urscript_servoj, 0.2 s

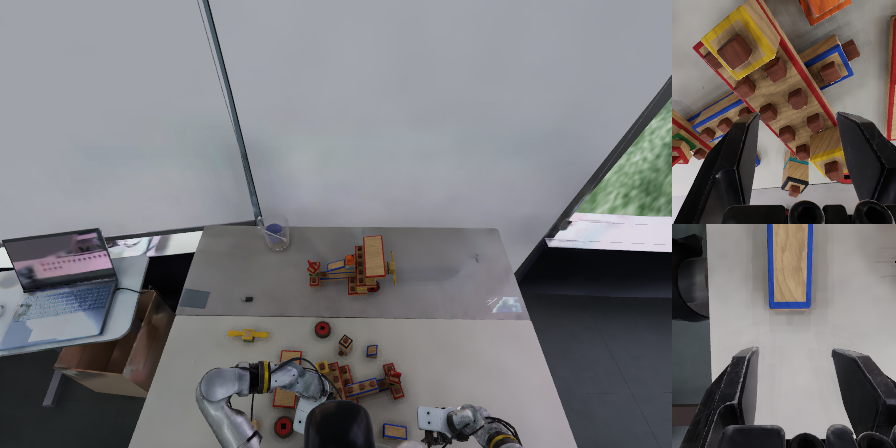R joints -79 -121 124 -23 29 -23 42, 114 -220 52, 5 49 -87, 99 -11 -1, 40. L joints -110 59 -92 -35 4 -25 -63, 183 41 128, 11 -14 -98, 36 93 -10, 43. Camera -67 -1 1086, 65 -1 -76, -3 -100 -2
servoj([-1.3811, -2.1036, 2.1586, -0.3996, 0.5006, -0.4018, 0.7371]) # right
rq_move(130) # right
servoj([-1.9222, 1.0353, -1.6037, -0.6037, 0.0668, -0.4342, -1.0939]) # left
rq_move(121) # left

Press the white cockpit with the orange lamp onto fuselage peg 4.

rq_move(131) # right
servoj([-1.8848, 1.1405, -1.5522, -0.6855, 0.2846, -0.7066, -0.9567]) # left
rq_move(123) # left
